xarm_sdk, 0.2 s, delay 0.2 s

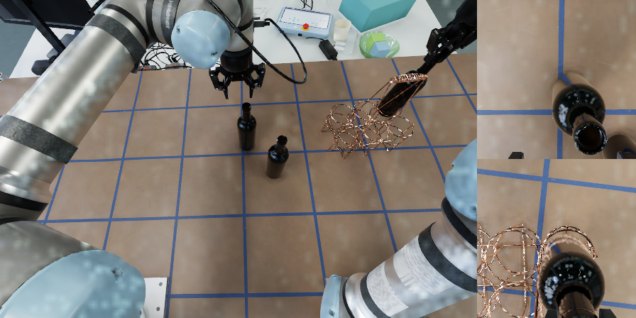R 673 -541 325, 0 1 -100, 14 -99 -1, 31. L 599 1 297, -1 0 -100, 1 -100 0, 63. Camera 176 -16 792, 41 4 -91, -1 -100 -5
right.set_servo_cartesian([672.7, -541.2, 325.4, -179.6, 0.1, 8.3])
right.set_gripper_position(295)
left.set_servo_cartesian([598.6, 1.2, 297.5, 179.9, 0.3, 0.3])
left.set_gripper_position(606)

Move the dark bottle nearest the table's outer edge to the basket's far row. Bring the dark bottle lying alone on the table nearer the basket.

right.set_servo_cartesian([671.5, -541.2, 256.5, -179.7, -0.1, 8.3])
right.set_gripper_position(0)
left.set_servo_cartesian([587.2, 146.9, 320.7, 179.7, 0.1, 0.3])
left.set_gripper_position(608)
